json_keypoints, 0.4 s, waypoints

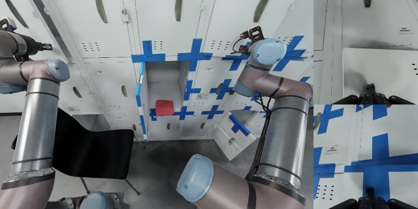R 578 -495 698, 83 -44 -34, 46 89 -4, 0. L 578 530 735, 89 16 -42, -11 98 15, 0. Camera -51 -15 982, 68 1 -73, -1 -100 -2
{"right": {"points": [478.2, -441.9, 737.9, 573.4, -504.0, 698.0, 582.6, -486.3, 697.3]}, "left": {"points": [471.1, 510.4, 786.3, 577.0, 539.9, 737.0, 579.1, 520.2, 734.0]}}

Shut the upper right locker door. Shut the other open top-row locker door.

{"right": {"points": [502.2, -456.8, 732.6, 598.9, -519.0, 696.9, 608.0, -500.8, 695.8]}, "left": {"points": [494.7, 505.7, 784.5, 600.8, 535.8, 736.0, 603.2, 515.8, 733.2]}}
